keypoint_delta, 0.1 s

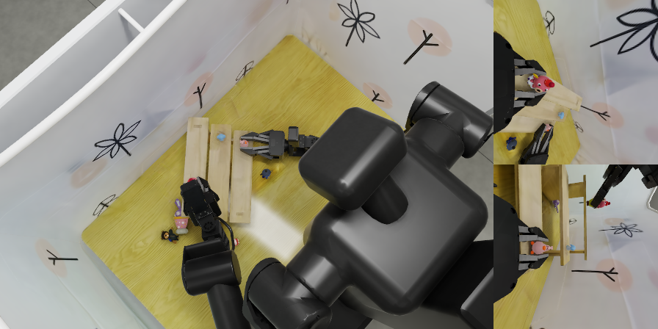R -10 1283 358, -100 6 6, 6 1 100, 27. L -150 1151 202, -34 62 71, 90 0 44, 34. Camera 1349, 0 98 22, 100 0 0

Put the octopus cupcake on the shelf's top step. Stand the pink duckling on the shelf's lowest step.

R500502498499501480499499513 L500501501514501507484501492
